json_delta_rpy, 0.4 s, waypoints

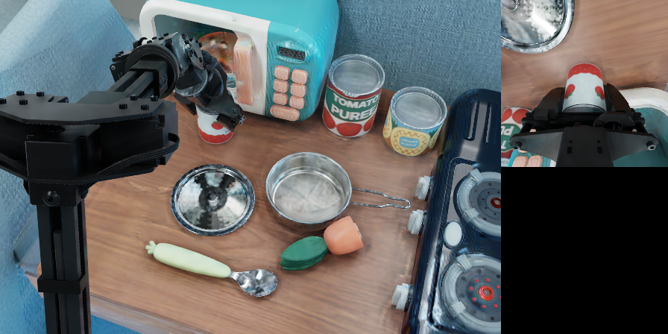R 442 120 41, 38 -9 -92, 19 98 -1, 43. Camera 13 -113 627, 52 22 -82, 40 -92 0

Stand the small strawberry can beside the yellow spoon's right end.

{"arm": {"position": {"x": -2.2, "y": 1.8, "z": 23.6}, "rotation": {"roll": -0.1, "pitch": 0.3, "yaw": -0.1}, "grip": 0.66}}
